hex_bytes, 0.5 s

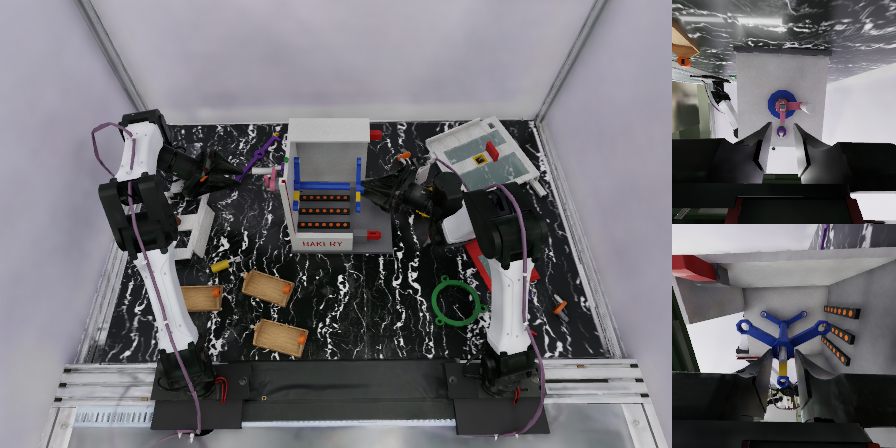R 64 831 603, -85 1 52, 0 100 -3, 31. L -250 804 611, 75 66 -1, -1 3 100, 32. Camera 959, -1 86 52, 100 1 0

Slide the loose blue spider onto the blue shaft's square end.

7F7800804800800800FFF800800800800800800A13
